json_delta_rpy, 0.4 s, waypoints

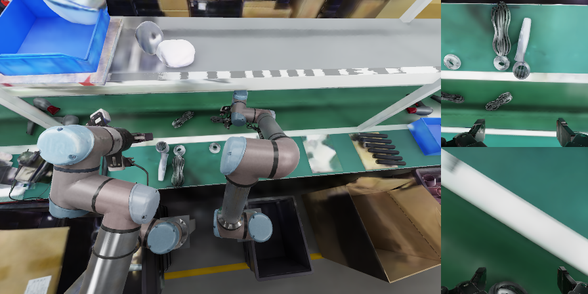R 630 -187 55, 0 0 -100, -52 85 1, 87. L 370 269 436, 50 -2 -87, -1 100 -3, 87. Camera 72 4 988, 39 -9 -92, -9 -99 6

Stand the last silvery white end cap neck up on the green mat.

{"right": {"position": {"x": 81.5, "y": -166.6, "z": 1.0}, "rotation": {"roll": 0.0, "pitch": 0.0, "yaw": -12.5}}, "left": {"grip": 1.00}}
